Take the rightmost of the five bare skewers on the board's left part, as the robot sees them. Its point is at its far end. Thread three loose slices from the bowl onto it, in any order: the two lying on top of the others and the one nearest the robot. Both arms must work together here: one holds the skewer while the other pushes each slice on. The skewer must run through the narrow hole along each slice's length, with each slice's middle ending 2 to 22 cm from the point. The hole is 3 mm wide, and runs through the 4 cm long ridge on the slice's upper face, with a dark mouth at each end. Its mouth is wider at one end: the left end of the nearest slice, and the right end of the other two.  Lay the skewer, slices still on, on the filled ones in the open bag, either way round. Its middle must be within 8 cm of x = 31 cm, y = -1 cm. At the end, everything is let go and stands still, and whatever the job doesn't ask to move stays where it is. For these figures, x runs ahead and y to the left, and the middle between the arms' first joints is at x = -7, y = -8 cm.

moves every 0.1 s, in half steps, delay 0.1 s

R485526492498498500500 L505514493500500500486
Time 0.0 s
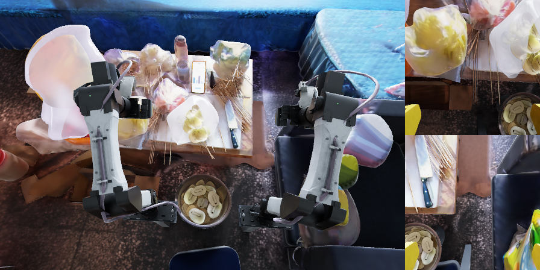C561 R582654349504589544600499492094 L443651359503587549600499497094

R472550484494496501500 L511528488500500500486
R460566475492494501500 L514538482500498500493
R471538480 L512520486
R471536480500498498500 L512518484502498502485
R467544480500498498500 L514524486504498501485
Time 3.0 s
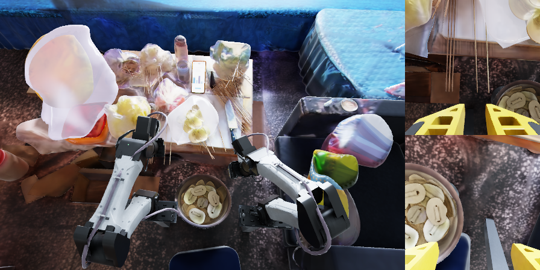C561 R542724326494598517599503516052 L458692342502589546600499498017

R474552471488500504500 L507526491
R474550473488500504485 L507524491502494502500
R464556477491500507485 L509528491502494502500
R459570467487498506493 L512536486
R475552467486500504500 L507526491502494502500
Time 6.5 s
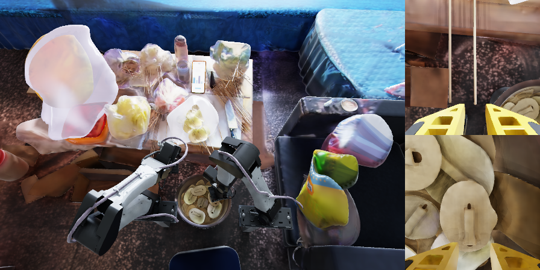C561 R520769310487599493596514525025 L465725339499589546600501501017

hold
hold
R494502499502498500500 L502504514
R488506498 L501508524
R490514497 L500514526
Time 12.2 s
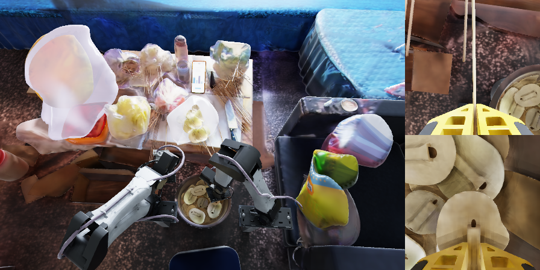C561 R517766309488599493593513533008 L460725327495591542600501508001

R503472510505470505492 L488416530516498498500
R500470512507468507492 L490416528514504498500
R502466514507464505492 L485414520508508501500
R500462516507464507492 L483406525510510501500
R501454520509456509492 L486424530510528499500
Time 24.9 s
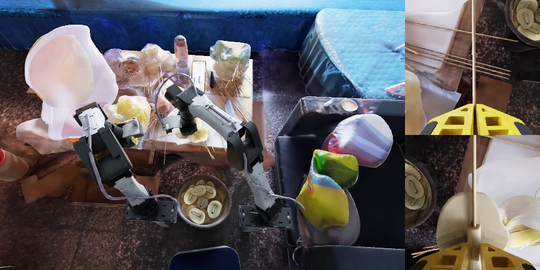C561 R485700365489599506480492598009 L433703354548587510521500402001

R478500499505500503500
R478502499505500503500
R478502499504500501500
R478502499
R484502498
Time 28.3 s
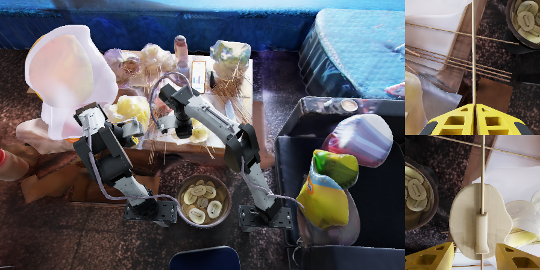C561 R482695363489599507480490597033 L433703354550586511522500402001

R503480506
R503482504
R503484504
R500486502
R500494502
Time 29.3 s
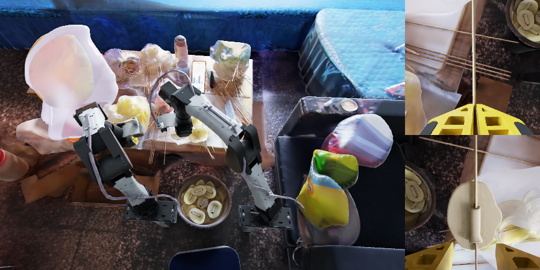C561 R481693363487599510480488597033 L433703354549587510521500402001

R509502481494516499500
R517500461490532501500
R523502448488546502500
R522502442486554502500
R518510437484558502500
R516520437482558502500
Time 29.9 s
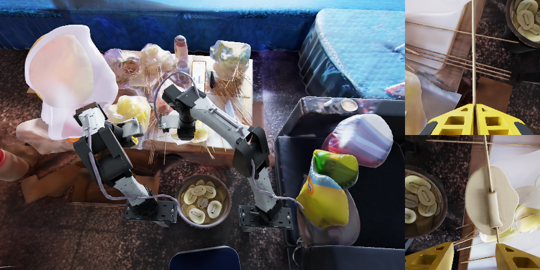C561 R486691356487599509502491600033 L433703354549587510521500402001

R514530442482560502500
R512536444484560502500
R509544446484562504500
R509550448486562504500
R509552450486562504500
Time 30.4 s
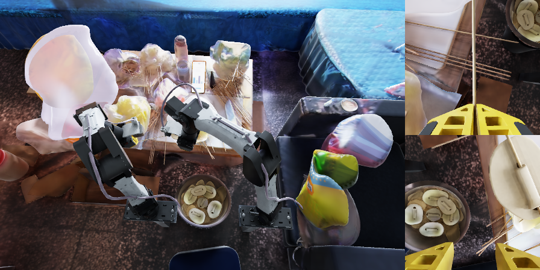C561 R488696347486599509536497593033 L433703354549587510521500402001

R509554450486562502500
R511554450486562502500
R512556452486562502500
R514556454488562500500
R514556454488562500500
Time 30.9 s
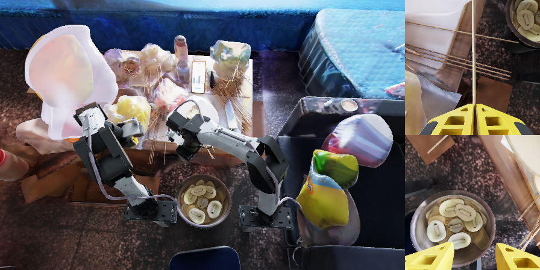C561 R488705339485598509565503576033 L433703354549587510521500402001

R514556454488562500500
R516554455488564500500
R519560459490564499500
R519566461490564499500
R521580463487560496491
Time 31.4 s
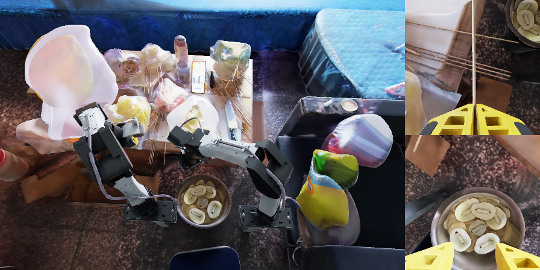C561 R489714332484598510587510548033 L433703354549587510521500402001

R523590463483556492491
R522574471485544492495
R524588472480538487500
R526606470476534485500
R528618466472532484500
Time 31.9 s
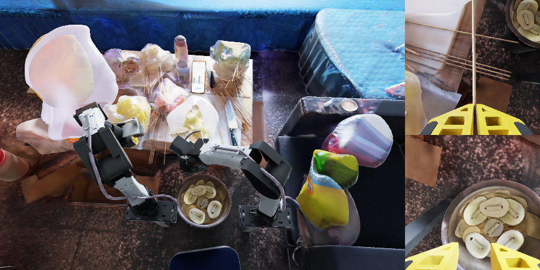C561 R489725329484598509596513524025 L433703354549587510521500402001

R533622463470532484500
R530618466470532486500
R531618463470532486500
R532596467474526485500
R536594467472526486500
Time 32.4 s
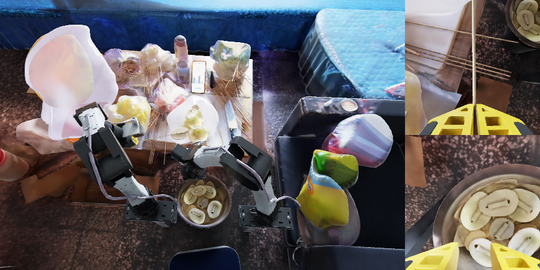C561 R491743325489599498599511507025 L433703354549587510521500402001

R532600469472530488500
R534606467470532486500
R540602464470538484500
R534586467474540485500
R530570472478536487500
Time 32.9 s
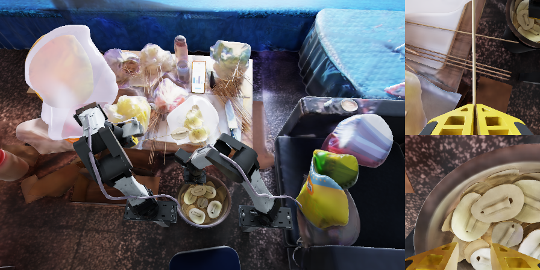C561 R492757324489599489599509489025 L433703354549587510521500402001

R531558474480542485500
R529550476482550484500
R526544480483556482500
R528542480483560482500
R526542480483560480500
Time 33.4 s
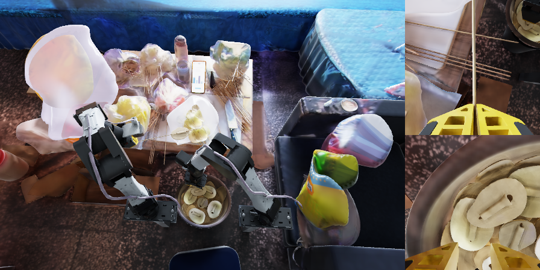C561 R493761322490599486593504463025 L433703354549587510521500402001

R524542483483562482500
R524542485483562482500
R522540487483562482500
R520538487483562482500
R516538488484562484500
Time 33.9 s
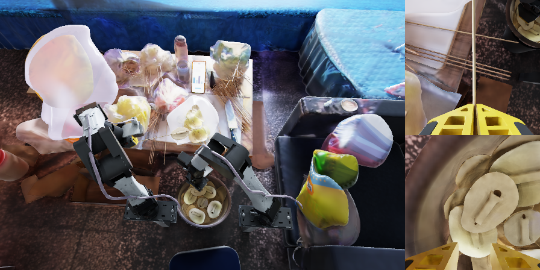C561 R494764322492598484575495434025 L433703354549587510521500402001

R516538488486562484500
R516538488486562484500
R518534487486546486500
R516530488488532487500
R516528488491518491500
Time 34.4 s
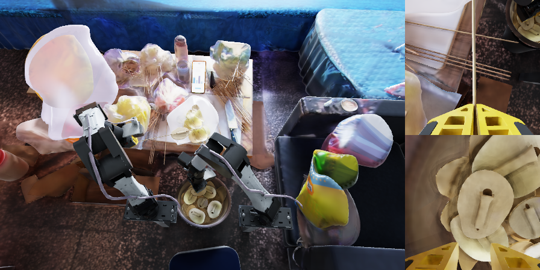C561 R494766322491598482553490416025 L433703354549587510521500402001

R516526488491512491500
R518528485491508491500
R518528485491508491500
R516522488493506493500
R509512493495504497500
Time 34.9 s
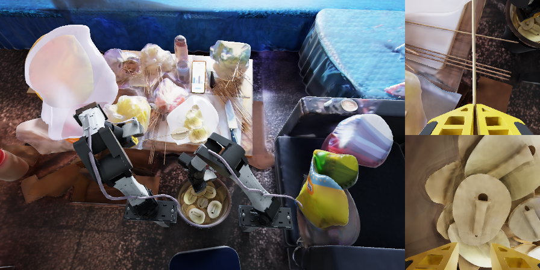C561 R495769321493598480549486414025 L433703354549587510521500402001

R504504497
hold
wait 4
R502508500
R502516500502500498500
R504514499
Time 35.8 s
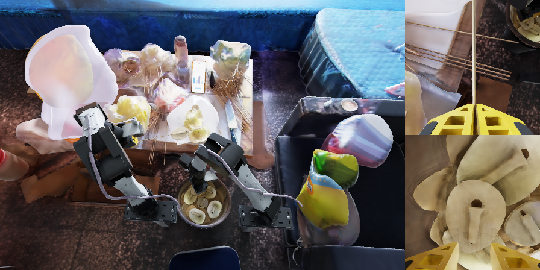C561 R496771320494598479548484413025 L433703354549587510521500402001

R500514500
R497512505
R498514502
R498512502
R498512500
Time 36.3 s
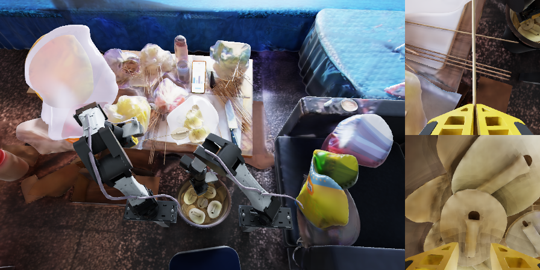C561 R497774320494597478547483413025 L433703354549587510521500402001

R496512501
R496512501
R496508503
R496502503
R496502503
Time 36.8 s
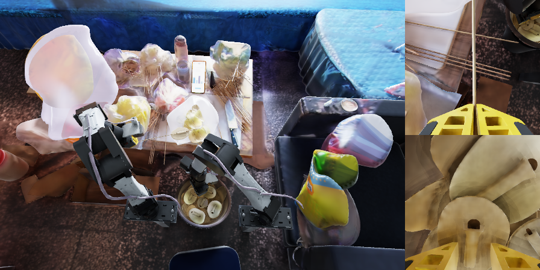C561 R497775319494597478546483413025 L433703354549587510521500402001

R496502503
R497502505
R497500505
R497500505
R496500503
R496500503
R496500503
R496500503
R496500503
hold
R496500503
R496500503
R498500502502500500475
R498500502502500500475
R505500495500500498492
R505500495500498498492
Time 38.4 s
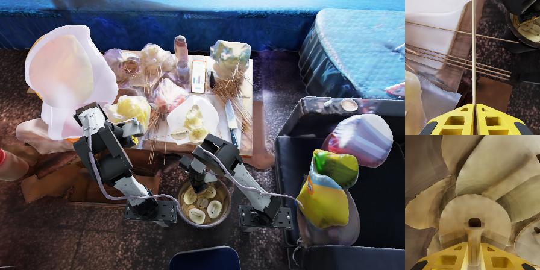C561 R496775321494598480546485413008 L433703354549587510521500402001

R505500495500498498493
R505500495
R505500495
R505500495
R505500495
R505500495
R505500495
R505500495
R505500495
R503500495
R505500495
R503500495
R504500497
R504500497
R504500497
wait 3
R502494498
R502488498
R502470498
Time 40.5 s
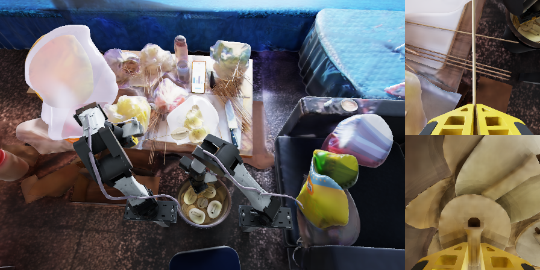C561 R496775320494598481547486413008 L433703354549587510521500402001

R500454500
R493442505501492504493
R475434522506486513493
R471442526508472517493
R479454521508462517493
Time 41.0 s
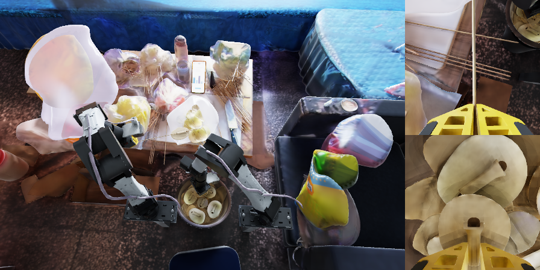C561 R499769318497598479553483417008 L433703354549587510521500402001

R484464518508454517493
R488466516508450517493
R484464518508448517493
R485462520508448517493
R483464523508446517493
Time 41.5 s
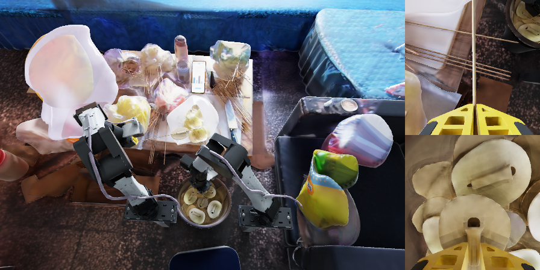C561 R500766317498598479577488438008 L433703354549587510521500402001

R485464522509446519493
R485464522509446519493
R485462522509448519493
R485462522509448519493
R487462522509448519493
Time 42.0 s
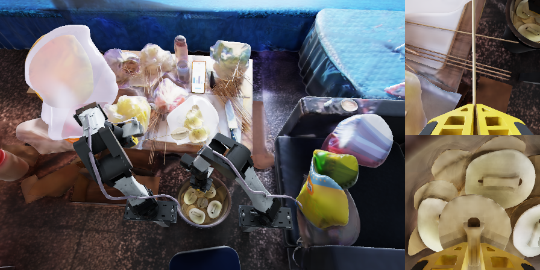C561 R500763317498598479595496468008 L433703354549587510521500402001

R489454522508448517493
R491448521508448517493
R491436523512448516493
R493428525514448516493
R495416525518448516493
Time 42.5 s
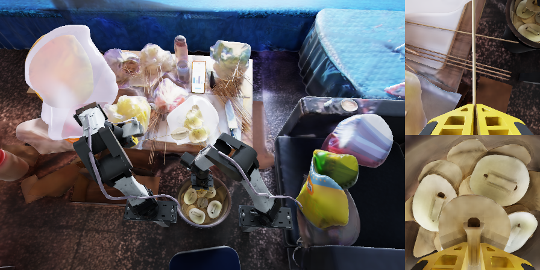C561 R502755317499598480600501503008 L433703354549587510521500402001

R497408525518448514493
R501400524520448513493
R501398522520448513493
R503398520520448513493
R503398520520446511493
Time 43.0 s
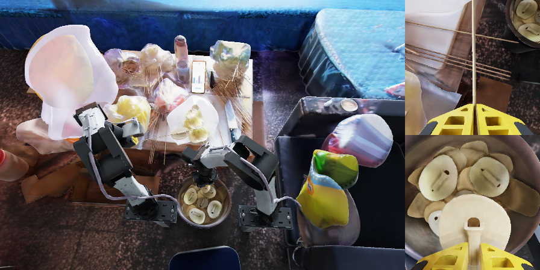C561 R507736318500599489592504539008 L433703354549587510521500402001

R505402522518446512493
R504406528520446511493
R501410538520448513493
R501410548520448515493
R498414561518446516493
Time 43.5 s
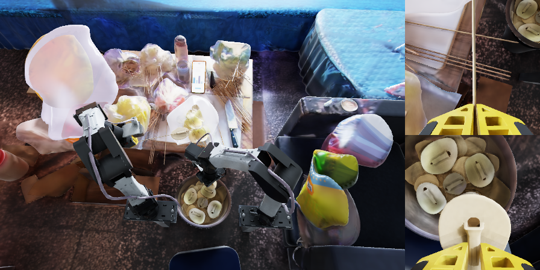C561 R512724318502600494575502566008 L433703354549587510521500402001

R500418571516446516493
R502426576514446514493
R507432580514444512493
R510438587514444512493
R513444591512442513493
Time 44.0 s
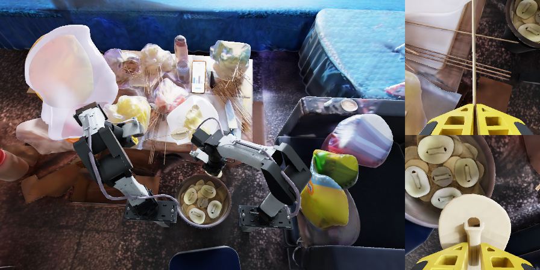C561 R517715329501600497549502587008 L433703354549587510521500402001

R517450593512442511493
R517456593509440509493
R520462590509440505493
R520462590509440505493
R522462590509440507493
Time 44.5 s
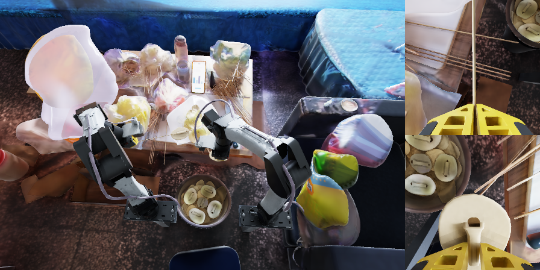C561 R523709344499600499516501599008 L433703354549587510521500402001

R523462592509440507493
R515464595509444507493
R507468598509448507493
R491474598507464507493
R482480589507480505493
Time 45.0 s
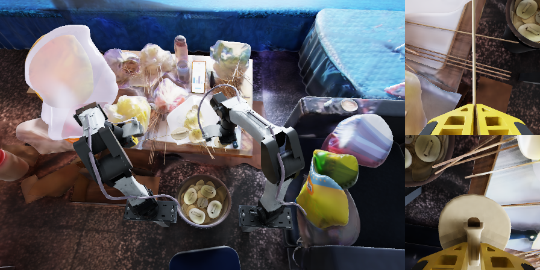C561 R527706360499600501483499599008 L433703354549587510521500402001

R476484578505492507493
R481484565505498507493
R479480553505502507493
R478480543505504507493
R477480537505504507493
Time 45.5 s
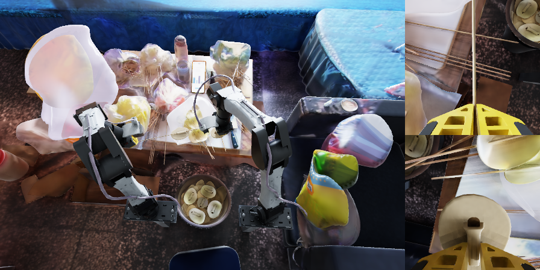C561 R523706370499600501477499597008 L433703354549587510521500402001

R480482531505506507493
R481482525505506507492
R478480517505506507492
R474478516503506506493
R472478514503506506493
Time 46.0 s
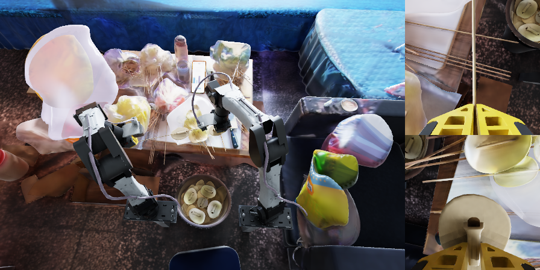C561 R521706371499600501476499597008 L433703354549587510521500402001

R478482517505508507493
R486484516505510507493
R490484517505510507493
R492484515503508506493
R492484515503508506493
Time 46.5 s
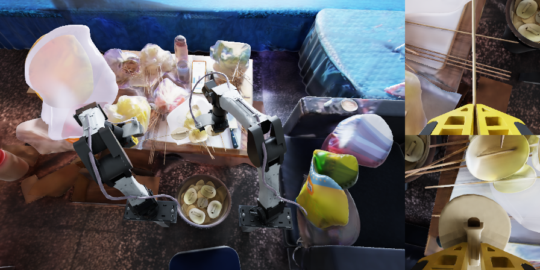C561 R519706371499600501476499597008 L433703354549587510521500402001

R490484517505508507493
R492486515503508506493
R495492507501506504493
R497496506
hold
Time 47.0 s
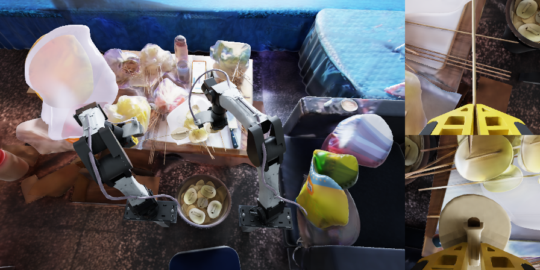C561 R518704373497600503480496598008 L433703354549587510521500402001

hold
hold
hold
hold
hold
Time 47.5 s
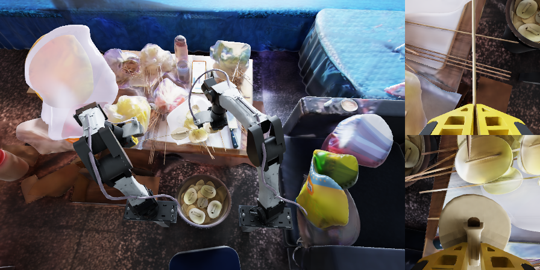C561 R517704373496600503480496598008 L433703354549587510521500402001

R494498497
R487496496
R487496496
R483496494
R481498491
R479498491
R485498494
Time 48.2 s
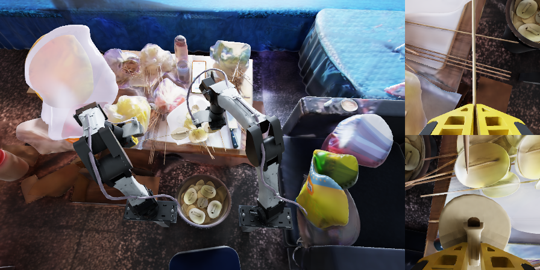C561 R515703372496600503480496598008 L433703354549587510521500402001

R491498495
R495500497
R495500497
R495500497
R495500497
hold
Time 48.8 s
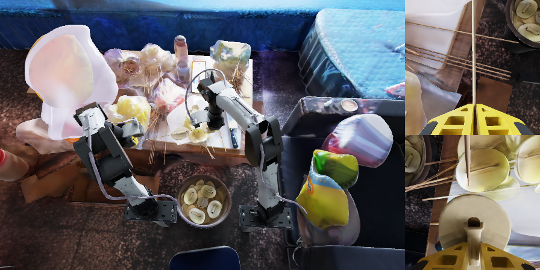C561 R514703372496600503480496598008 L433703354549587510521500402001

hold
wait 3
R496500499
R492498497500500502493
R487496496
R485494496
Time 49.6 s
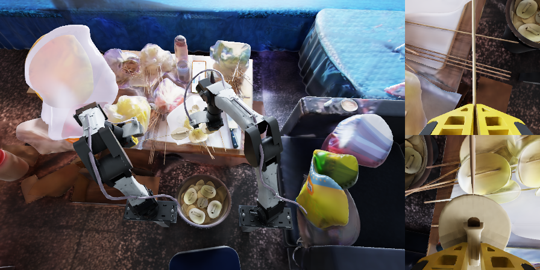C561 R513703371496600503480497598008 L433703354549587510521500402001

R481492497
R481492497501500504493
R488496498
R494498499
hold
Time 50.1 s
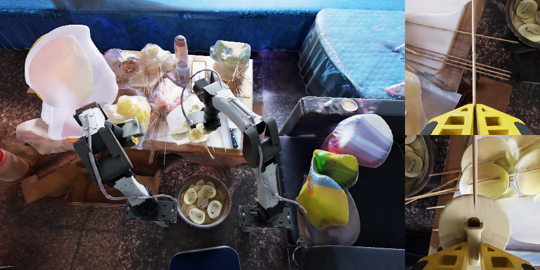C561 R510702371495600503480496598008 L433703354549587510521500402001

hold
R492496499
R486494498
R488494498
R485496496
R485498496
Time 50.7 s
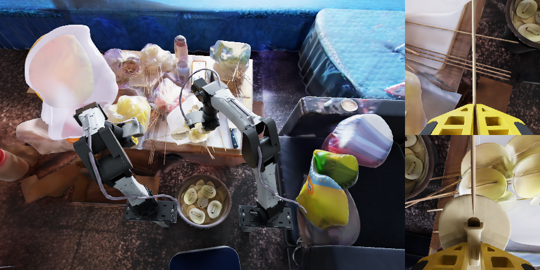C561 R508701371495600503480496598008 L433703354549587510521500402001

R488500498
R485500496
R485500496
R488498498
R492500499
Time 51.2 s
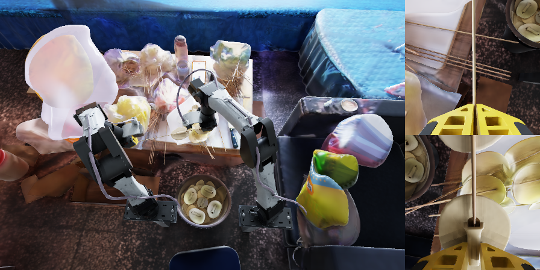C561 R505701370494600503480496598008 L433703354549587510521500402001

hold
hold
hold
R494500499498500500509
R488500498
R483500496500500498500
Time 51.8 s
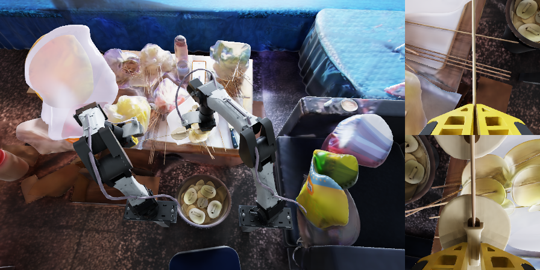C561 R505700370495600503480496598009 L433703354549587510521499402001

R481500495
R481500495
R483502496
R484502498
R482502498
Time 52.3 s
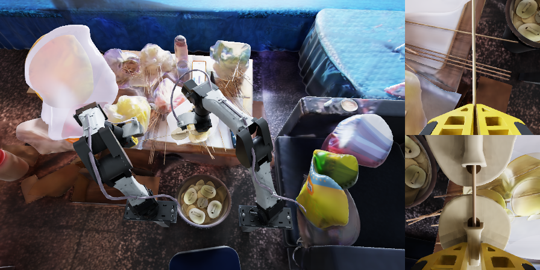C561 R500701369495600502479497598009 L433703354549587510521499402001

R477502497
R475502495
R469500494502502502500
R465500493
R458500492506502501500
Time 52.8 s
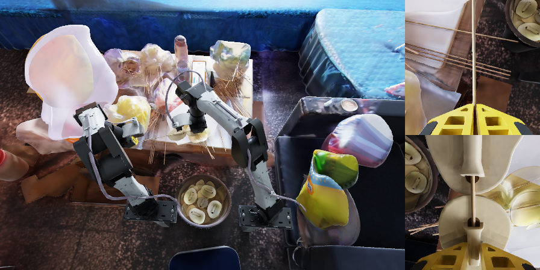C561 R495701368495600502480497598009 L433703354548587510521499402001

R452502490508500503500
R452502490510500503500
R456502492510500503500
R465502495508502501500
R475500497506502501500
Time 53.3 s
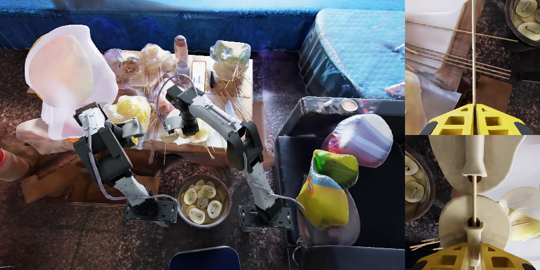C561 R487701365494600508480491598009 L433703354548587510521500402001

R480502499
R480500499506500501500
R475502497506500503500
R473502498506500503500
R477502495
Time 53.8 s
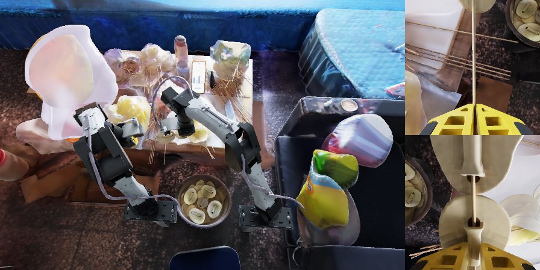C561 R484701365494599511480488597009 L433703354549587510521500402001

R482502498
R486502498
R492502497
R496502499
R496502499
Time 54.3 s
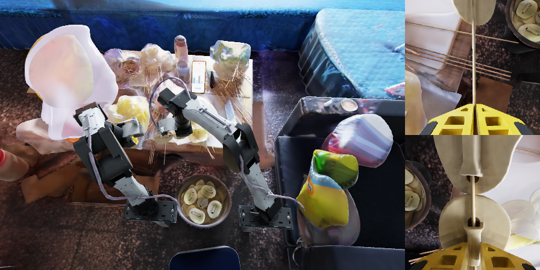C561 R482701365493599512481487597009 L433703354549587510521500402001

R496502499
R496502499
R496502499
R496502499
R496502499
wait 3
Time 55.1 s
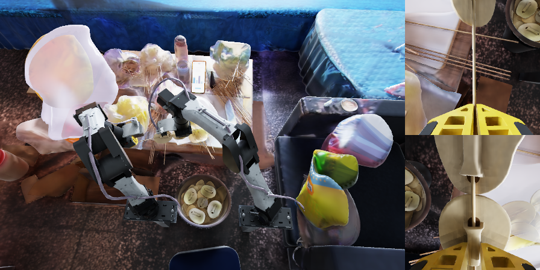C561 R481701365494599512480487597009 L433703354549587510521500402001

hold
R500500500500500502514
R500500500500500502514
R504500499500500500508
R508502499
R508502499
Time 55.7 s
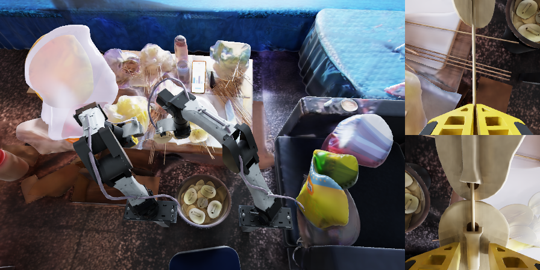C561 R480701365492599512480486597022 L433703354549587510521500402001

R508502499
R512486498500500498512
R516470498500500498512
R518454498502500498506
R513438504
R504442512509500505500
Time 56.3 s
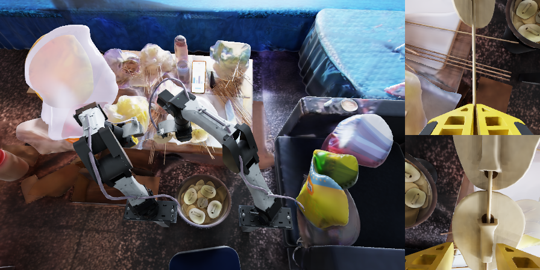C561 R483700362496600508480491597033 L433703354549586511522500402001

R500454514509500507500
R502466512509500505500
R501470510507500505500
R503470510506500503500
R503470510506500503500
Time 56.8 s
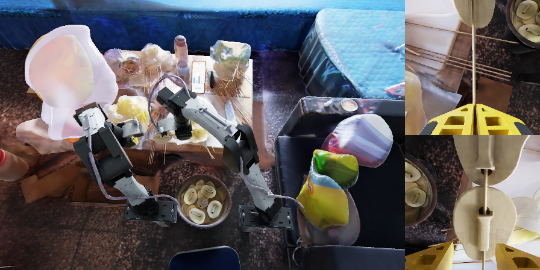C561 R482698362495599509480490597033 L433703354549586511522500402001

R501472510507500505500
R501478508506500503500
R503482506
R503484506
R503488506
